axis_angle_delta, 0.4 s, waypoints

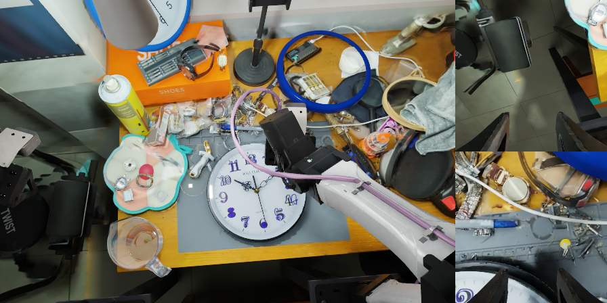R 357 -151 75, 52 -7 -85, -10 -99 2, 36. L 269 376 188, -1 0 -100, -34 -94 0, 35. Camera 146 -1 760, 27 -2 -96, -8 -100 0

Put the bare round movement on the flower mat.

right position: 1.2 -2.6 0.3; rotation: 0.04 -0.36 -0.93 7.6; gripper: 3.6
left position: 0.0 0.0 0.0
